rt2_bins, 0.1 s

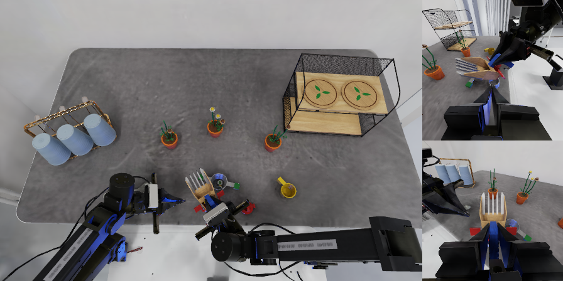R 138 13 129, 75 49 -45, 55 -84 0, 14. L 138 102 120, 14 -90 -41, -99 -14 -4, 0. Camera -7 2 887, 41 1 -91, 1 -100 -1

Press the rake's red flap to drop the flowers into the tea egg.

0 128 128 128 128 128 128 255 122 125 128 129 129 124 255
